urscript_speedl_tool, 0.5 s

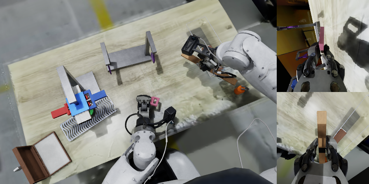R 256 790 347, -23 94 27, 52 -11 84, 25. L 22 844 204, 1 41 91, 0 91 -41, 8. Camera 908, 0 96 26, 100 0 0

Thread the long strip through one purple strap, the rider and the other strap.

speedl(in_tool([-0.075, 0.094, -0.027, -0.02, 0.04, -0.34]), a=5) # right
rq_move(255) # right
speedl(in_tool([0.000, 0.000, 0.000, 0.00, 0.00, 0.00]), a=5) # left
rq_move(255) # left
